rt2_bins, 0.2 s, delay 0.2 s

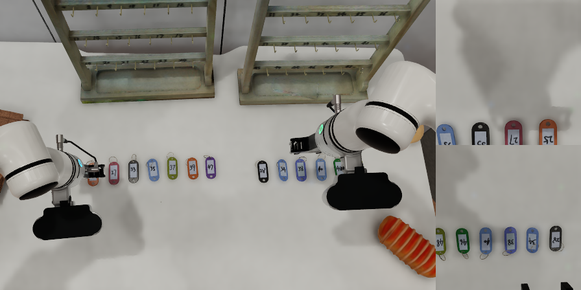R 412 -196 168, 24 1 -97, -3 100 0, 36. L 400 221 63, 28 2 -96, -7 100 0, 31. Camera 151 3 866, 36 -5 -93, -2 -100 4

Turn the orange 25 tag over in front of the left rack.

0 128 128 128 128 128 128 108 129 115 149 127 130 128 133
